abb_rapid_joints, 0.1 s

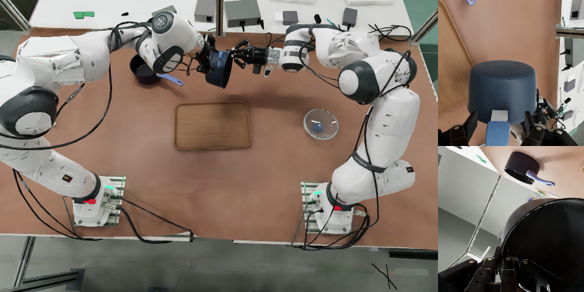R joints 10 34 14 -106 108 110 10, 592 -51 275, 9 100 3, -90 9 -42, 8. L joints -23 7 -23 -115 4 154 -123, 483 10 344, 37 -38 -85, 86 -20 46, 70. Camera -224 -22 1153, 38 0 -93, 2 -100 1
T_ROB_R: MoveAbsJ [10.2,34.2,13.7,-105.8,107.9,110.0,10.0], vmax, fine, tool0;
T_ROB_R: g_MoveTo 7.8;
T_ROB_L: MoveAbsJ [-23.1,7.0,-23.3,-115.5,3.8,154.5,-122.6], vmax, fine, tool0;
T_ROB_L: g_MoveTo 70.0;

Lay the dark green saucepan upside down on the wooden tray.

T_ROB_R: g_MoveTo 0.3;
T_ROB_L: MoveAbsJ [-23.5,8.9,-24.5,-114.3,3.0,155.8,-121.4], vmax, fine, tool0;
